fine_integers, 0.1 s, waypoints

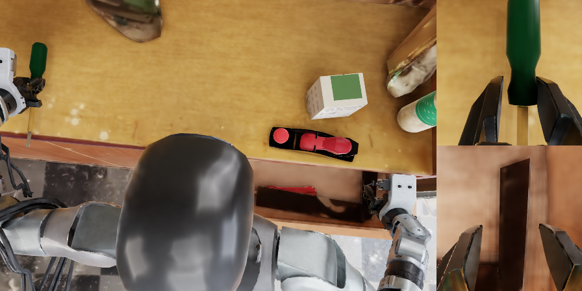R 137 -385 76, 59 2 -81, 4 -100 0, 47. L 255 396 214, 64 3 -77, 5 -100 0, 28. Camera 64 -13 863, 16 2 -99, 13 -99 0
13655,-38535,7554,-29770,-552,-9667,4744,25466,39624,21360,-29360,-723,-10695,2753

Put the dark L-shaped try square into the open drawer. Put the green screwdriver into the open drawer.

13549,-37572,9583,-29787,-642,-9661,4798,25849,36649,22360,-29380,-587,-10727,0
